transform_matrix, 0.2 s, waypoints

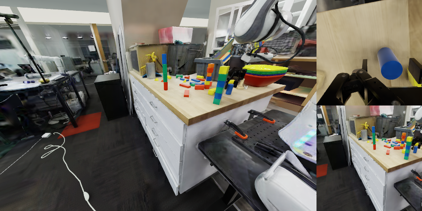R 340 -73 43, 1 0 -100, 17 99 0, 66. Camera -9 538 250, 82 -34 -47, -41 -91 -6
matrix: -0.986 0.167 0.007 0.340 0.167 0.986 0.000 -0.073 -0.007 0.001 -1.000 0.043; gripper: 0.066

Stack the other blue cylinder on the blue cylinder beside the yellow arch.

matrix: -0.986 0.167 0.004 0.341 0.167 0.986 0.001 -0.071 -0.004 0.002 -1.000 0.068; gripper: 0.067
